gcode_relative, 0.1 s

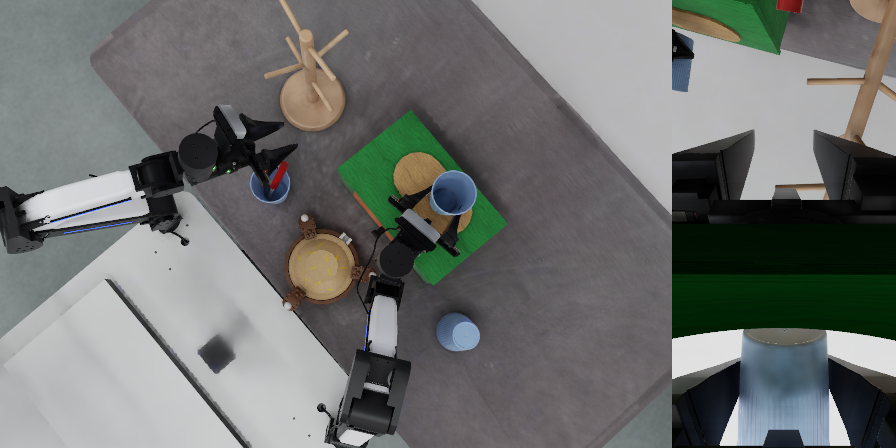R 459 -77 165, 99 14 -4, -14 99 -1, 64. L 290 208 228, 92 -26 -29, 17 94 -29, 51. Camera 176 -70 1286, 7 9 -99, 75 -66 0

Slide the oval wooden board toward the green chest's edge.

T1 G91 G1 X-0.1 Y-0.9 Z6.2 A0.6 B0.2 C0.0 S52.3
T2 G91 G1 X10.6 Y-11.5 Z-3.2 A0.8 B1.6 C-1.6 S49.8
